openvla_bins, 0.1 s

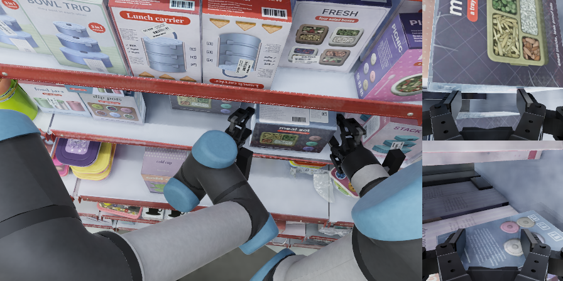R 305 -28 938, -22 -67 70, -5 73 68, 60. L 92 -45 948, 54 -55 64, -6 74 67, 60. Camera 1291, 2 -38 -93

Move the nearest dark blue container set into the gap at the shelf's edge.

127 128 128 128 128 128 180 127 128 128 128 128 128 180
